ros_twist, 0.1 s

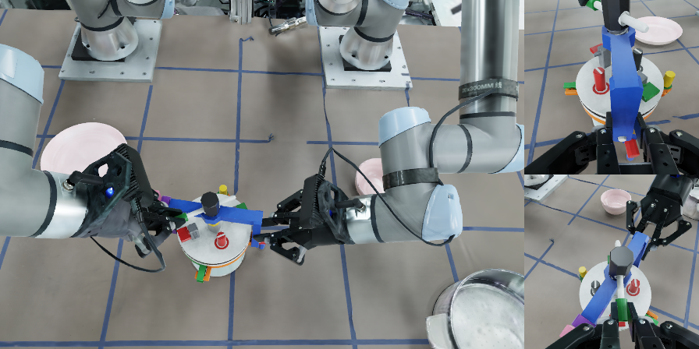R 633 -94 235, -26 57 -78, 91 41 0, 14. L 618 52 151, -13 -79 -60, -99 17 -1, 26. Camera 876 14 801, -50 5 -86, 1 100 5

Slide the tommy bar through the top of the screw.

right_twist: {linear: {x: -0.002, y: 0.009, z: 0.000}, angular: {x: 0.00, y: 0.00, z: 0.00}}
right_gripper: {position: 0.000}
left_twist: {linear: {x: 0.000, y: 0.000, z: 0.000}, angular: {x: 0.00, y: 0.00, z: 0.00}}
left_gripper: {position: 0.000}
